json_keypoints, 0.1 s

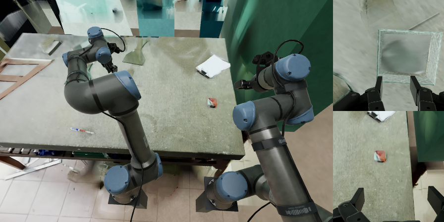R 368 -310 420, 48 0 -88, 0 -100 -1, 87. L 672 427 172, 6 -2 -100, -53 -84 -1, 41. Camera -164 16 1050, 53 3 -84, 5 -100 -1
{"right": {"points": [310.7, -310.9, 525.1, 368.4, -256.8, 420.1, 368.1, -364.2, 419.5]}, "left": {"points": [665.6, 428.9, 291.9, 655.9, 400.6, 171.7, 688.8, 452.6, 172.5]}}

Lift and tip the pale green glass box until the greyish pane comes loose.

{"left": {"points": [704.7, 439.8, 263.0, 690.2, 419.3, 143.0, 719.4, 459.6, 143.0]}}
